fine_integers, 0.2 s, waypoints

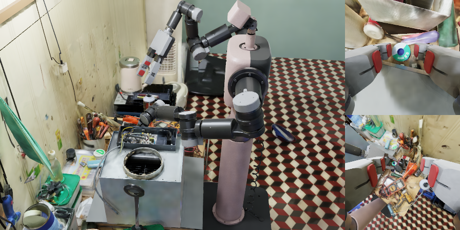R 514 -136 396, 43 38 -82, 51 -85 -13, 106. L 560 48 29, 31 -40 -86, -95 -20 -24, 70. Camera 123 1552 1344, 12 -82 -56, -99 -14 0
51438,-13614,39575,-26736,-6745,-7719,10600,56002,4803,2925,22250,-19100,7791,6967

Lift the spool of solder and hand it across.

51448,-13619,39568,-26740,-6746,-7719,10600,55787,4888,2887,22238,-19109,7701,6962
